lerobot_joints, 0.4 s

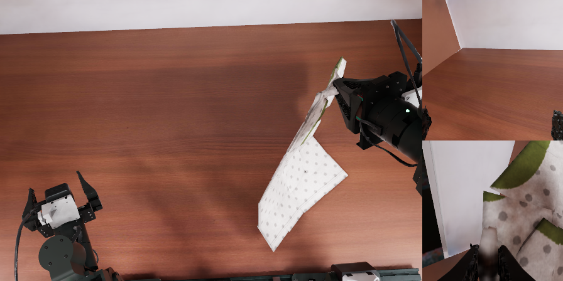R joints 3 66 93 -60 -19 81, 297 -183 409, 78 35 -51, -49 -17 -86, 12. L joints 23 3 3 -6 0 10, 221 347 182, 91 40 -9, 38 -91 -18, 88. Camera 22 24 895, 37 0 -93, -3 -100 -1
{"right_j1.pos": 2.6, "right_j2.pos": 66.2, "right_j3.pos": 92.5, "right_j4.pos": -59.6, "right_j5.pos": -18.7, "right_j6.pos": 80.7, "right_grip.pos": 13, "left_j1.pos": 23.4, "left_j2.pos": 2.7, "left_j3.pos": 3.4, "left_j4.pos": -6.1, "left_j5.pos": 0.5, "left_j6.pos": 10.4, "left_grip.pos": 100}

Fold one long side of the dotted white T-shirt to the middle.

{"right_j1.pos": 13.7, "right_j2.pos": 71.3, "right_j3.pos": 88.2, "right_j4.pos": -56.6, "right_j5.pos": -10.9, "right_j6.pos": 78.1, "right_grip.pos": 0, "left_j1.pos": 23.4, "left_j2.pos": 2.7, "left_j3.pos": 3.4, "left_j4.pos": -6.1, "left_j5.pos": 0.5, "left_j6.pos": 10.4, "left_grip.pos": 100}
